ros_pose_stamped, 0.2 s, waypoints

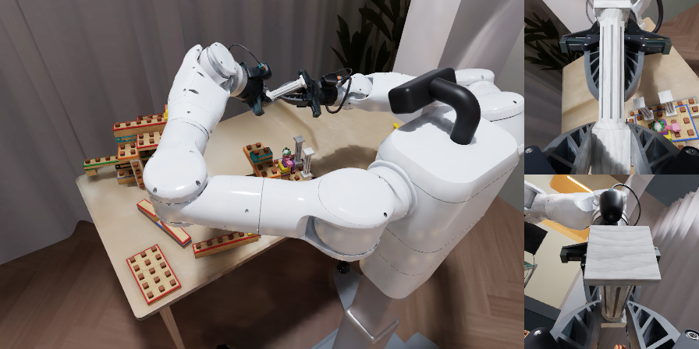R 463 -7 368, 14 96 26, 86 -24 45, 20. L 475 21 361, 13 -74 -66, -87 24 -44, 28. Camera -238 542 957, 57 -40 -71, -58 -82 0
right_pose: {position: {x: 0.4627, y: -0.0071, z: 0.3684}, orientation: {x: -0.350, y: -0.497, z: -0.707, w: 0.362}}
right_gripper: {position: 0.0195}
left_pose: {position: {x: 0.4748, y: 0.0208, z: 0.3605}, orientation: {x: 0.483, y: -0.771, z: 0.384, w: 0.156}}
left_gripper: {position: 0.0279}

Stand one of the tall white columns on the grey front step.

right_pose: {position: {x: 0.4628, y: -0.0071, z: 0.3683}, orientation: {x: -0.350, y: -0.497, z: -0.706, w: 0.363}}
right_gripper: {position: 0.0000}
left_pose: {position: {x: 0.4747, y: 0.0210, z: 0.3604}, orientation: {x: 0.483, y: -0.771, z: 0.384, w: 0.156}}
left_gripper: {position: 0.0000}
